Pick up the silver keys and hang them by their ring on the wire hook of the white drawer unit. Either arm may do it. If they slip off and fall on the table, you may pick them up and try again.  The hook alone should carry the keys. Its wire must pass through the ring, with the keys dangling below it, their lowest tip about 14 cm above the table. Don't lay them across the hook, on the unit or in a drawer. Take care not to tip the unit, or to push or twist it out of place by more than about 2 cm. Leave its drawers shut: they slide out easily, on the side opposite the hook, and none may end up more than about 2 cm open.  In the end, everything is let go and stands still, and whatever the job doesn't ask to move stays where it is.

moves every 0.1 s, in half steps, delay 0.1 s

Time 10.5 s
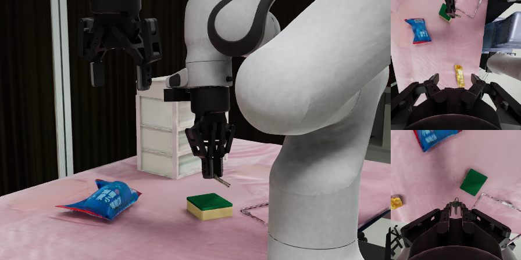C513 R505585543504598482561512578021e591446539 L469536488503600501582499443085e563452416

R497470572501506512490
R504482545499502506490
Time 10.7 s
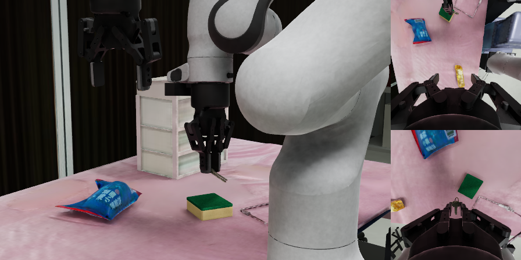C513 R504583549499599483562514577021e592446539 L469536488503600501582499443085e563452416

R501484534499502506490
R498478546499504510490
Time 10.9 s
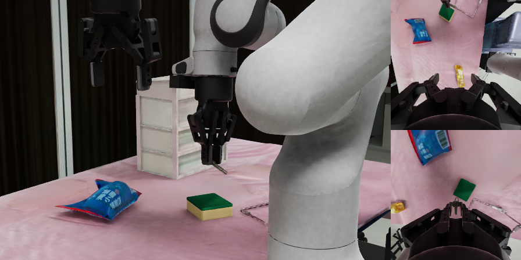C513 R504581554497599483563515576021e595445540 L469536488503600501582499443085e563452416

R499470572499504512490
R504482543499502506490
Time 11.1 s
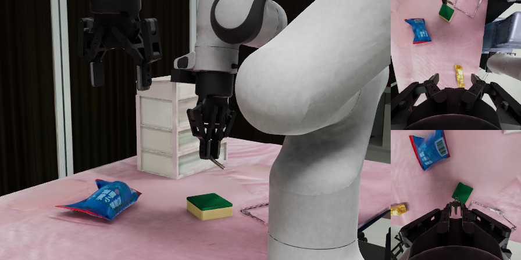C513 R504579560492598483563518575021e596445540 L469536488503600501582499443085e563452416

R501484532499502506490
R498478544499502510490
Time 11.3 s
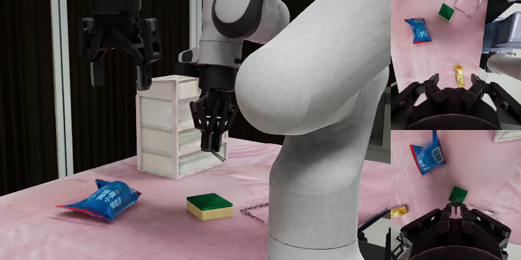C513 R504577564490598483564519575021e597445541 L469536488503600501582499443085e563452416

R501470572499504512490
R504480543497502506490
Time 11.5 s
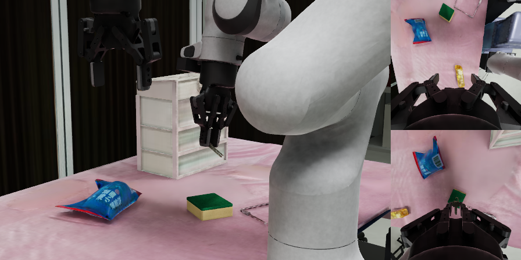C513 R504574573485598484564522573021e599445541 L469536488503600501582499443085e563452416

R501482532497502506490
R500478544499504510490
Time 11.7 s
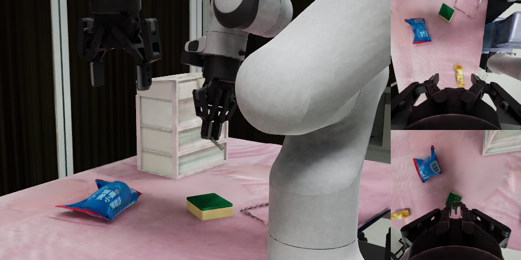C513 R504573575484597483564523573021e599445542 L469536488503600501582499443085e563452416

R505470571501504512490
R506482541499502508490
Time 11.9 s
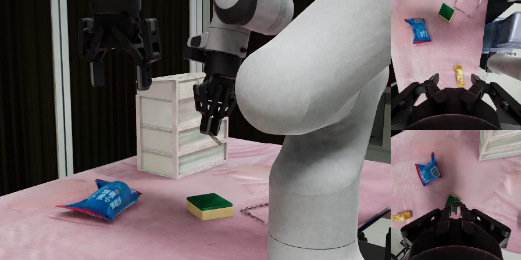C513 R504570584478596485565526572021e600445542 L469536488503600501582499443085e563452416

R501482532497502508490
R502478546497502510490
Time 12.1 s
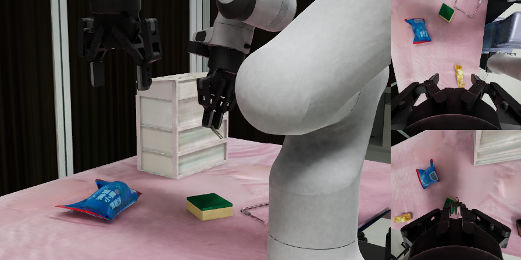C513 R505570586477596484565527571021e601445543 L469536488503600501582499443085e563452416

R507470573499504512490
R506482541497502506490
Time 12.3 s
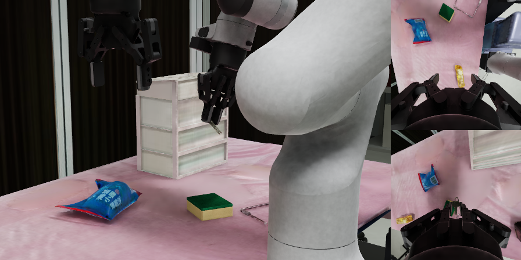C513 R505566594472595485565531570021e602445544 L469536488503600501582499443085e563452416

R503484530499502506490
R504480545499502510490
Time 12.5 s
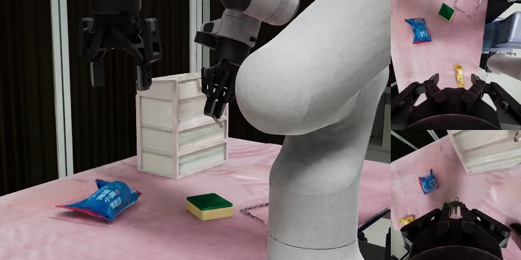C513 R506566596471594484565531569021e602445544 L469536488503600501582499443085e563452416

R509472571499504514490
R506482543497502508490
